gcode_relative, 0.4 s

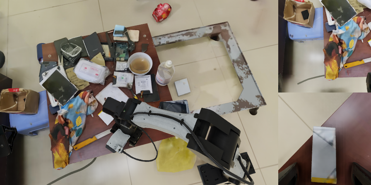R 212 49 15, -31 29 -90, 72 70 -2, 63. L 272 349 315, 45 -2 -89, -1 -100 1, 98. Camera 146 12 768, 31 -9 -95, -25 -97 1

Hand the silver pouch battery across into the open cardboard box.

T1 G91 G1 X-0.3 Y0.4 Z0.0 A0.0 B0.0 C0.0 S62.8
